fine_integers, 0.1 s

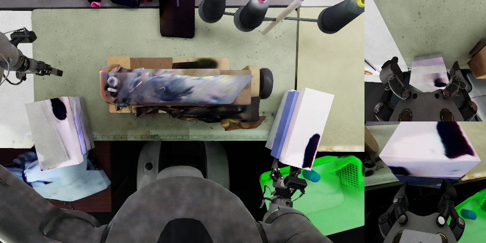R 73 -414 76, 91 -24 -35, -25 -97 1, 77. L 421 519 131, -14 0 -99, 1 -100 0, 117. Camera 298 -2 938, -7 1 -100, -1 -100 -1
7318,-41374,7642,24477,-3034,16956,7739,42091,51867,13139,-31333,-129,2213,11731

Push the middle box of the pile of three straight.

8040,-41235,7713,24374,-3296,17025,7786,42079,51885,13133,-31331,-137,2220,11850
